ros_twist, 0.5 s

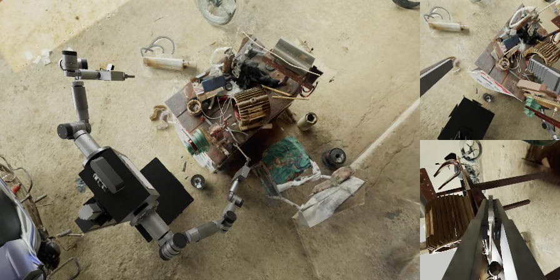R 641 -322 9, 90 29 -33, -36 3 -93, 5. L 362 415 558, 57 0 -82, 51 -79 35, 92. Camera 260 -331 1746, 16 17 -97, 73 -68 0

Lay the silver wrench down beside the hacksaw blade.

right_twist: {linear: {x: -0.004, y: -0.036, z: 0.042}, angular: {x: 0.00, y: 0.00, z: 0.00}}
right_gripper: {position: 0.000}
left_twist: {linear: {x: 0.000, y: 0.000, z: 0.000}, angular: {x: 0.00, y: 0.00, z: 0.00}}
left_gripper: {position: 0.092}
